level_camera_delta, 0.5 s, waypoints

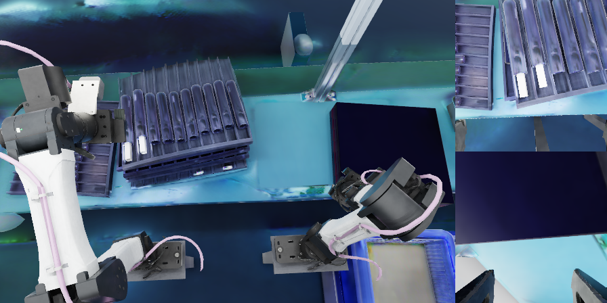R 373 952 261, 4 83 56, -52 49 -70, 50. L -279 601 292, 0 88 48, 100 -1 2, 90. Camera 1065, 0 93 36, 100 0 0

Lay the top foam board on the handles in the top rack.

R535514488499506493499
